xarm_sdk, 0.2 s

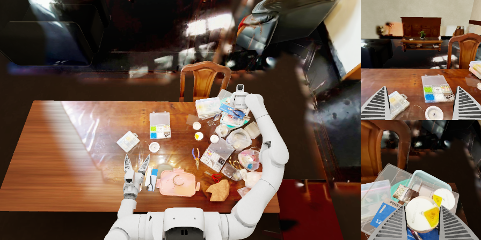R 714 -377 281, 46 -24 -85, -15 -97 19, 61. L 345 256 278, 94 -1 -35, -1 -100 1, 119. Camera 50 21 1415, 42 -1 -91, 0 -100 1
right.set_servo_cartesian([714.3, -377.3, 280.9, 167.2, -29.0, -2.3])
right.set_gripper_position(432)
left.set_servo_cartesian([344.5, 256.4, 278.1, 178.0, -69.2, 1.2])
left.set_gripper_position(841)

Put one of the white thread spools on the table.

right.set_servo_cartesian([709.7, -348.8, 274.1, 168.3, -29.6, -0.8])
right.set_gripper_position(380)
